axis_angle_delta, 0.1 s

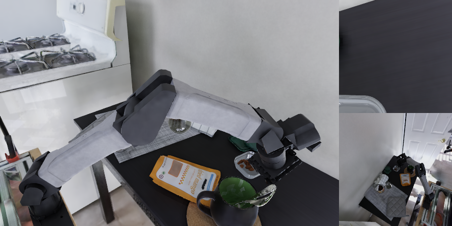R 511 -281 33, 62 3 -78, -18 -97 -18, 36. Camera 29 -422 510, 54 65 -54, 77 -64 2

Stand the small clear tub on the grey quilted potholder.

position: 1.0 1.1 -0.3; rotation: 0.60 -0.45 0.67 1.5; gripper: 3.6
